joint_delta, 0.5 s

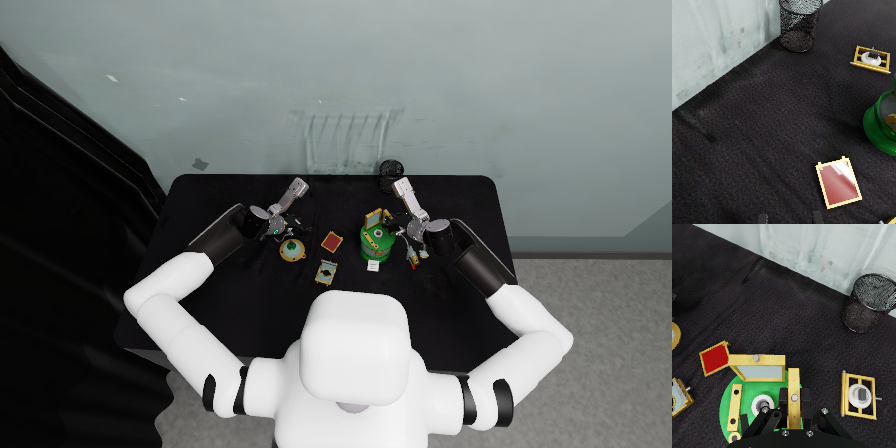R joints 48 46 -52 -105 77 50 -20, 536 -109 191, 62 42 -66, 55 -83 0, 10. L joints -71 53 90 -84 -70 32 -12, 554 167 96, 45 -46 -77, -71 -71 0, 43. Camera -100 23 1249, 50 3 -87, 5 -100 0

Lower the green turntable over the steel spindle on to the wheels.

R494500493506487487508490 L500500500500500500500501
